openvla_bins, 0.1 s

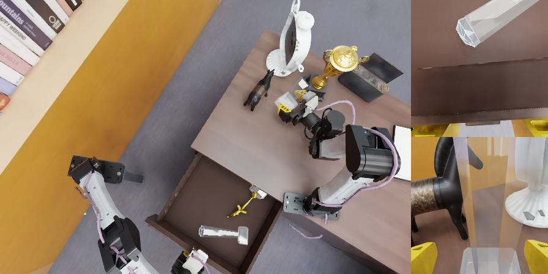R 309 -139 942, -59 -73 33, 80 -58 15, 73. L -50 459 952, 23 -15 96, 82 57 -11, 43. Camera 958, 0 -22 -98

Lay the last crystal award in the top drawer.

128 128 128 128 128 128 190 128 128 128 128 128 128 118
